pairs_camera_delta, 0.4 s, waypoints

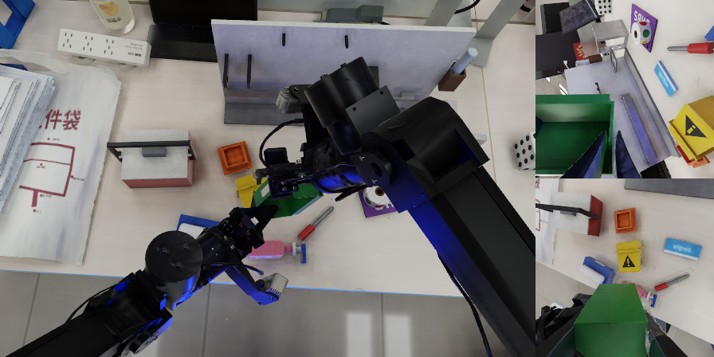R 33 -1 562, -41 13 90, 90 -10 42, 54. L 2 48 616, 71 -47 52, -37 38 85, 9. Camera 759, 1 -31 -95

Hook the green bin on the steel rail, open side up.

R: position x=+0 y=+0 z=+0 rotation rx=+0.0 ry=-0.1 rz=+0.0 grip=-9 | L: position x=+0 y=+0 z=+1 grip=-9
